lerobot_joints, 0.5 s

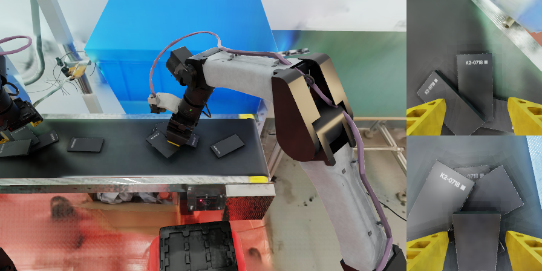R joints 36 139 116 -53 -17 -37, 393 35 35, 1 36 -93, 97 -24 -9, 59. L joints 16 111 74 -35 -10 -27, 393 453 50, 24 25 -94, 70 -71 -1, 63. Camera -53 -5 577, 62 -4 -78, -4 -100 3
{"right_j1.pos": 36.0, "right_j2.pos": 138.8, "right_j3.pos": 115.6, "right_j4.pos": -53.5, "right_j5.pos": -16.5, "right_j6.pos": -36.9, "right_grip.pos": 63, "left_j1.pos": 16.1, "left_j2.pos": 111.0, "left_j3.pos": 74.1, "left_j4.pos": -35.4, "left_j5.pos": -9.7, "left_j6.pos": -26.6, "left_grip.pos": 67}

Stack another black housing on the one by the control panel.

{"right_j1.pos": 36.1, "right_j2.pos": 139.0, "right_j3.pos": 115.6, "right_j4.pos": -53.3, "right_j5.pos": -16.7, "right_j6.pos": -37.3, "right_grip.pos": 36, "left_j1.pos": 16.1, "left_j2.pos": 111.0, "left_j3.pos": 74.1, "left_j4.pos": -35.4, "left_j5.pos": -9.7, "left_j6.pos": -26.6, "left_grip.pos": 68}
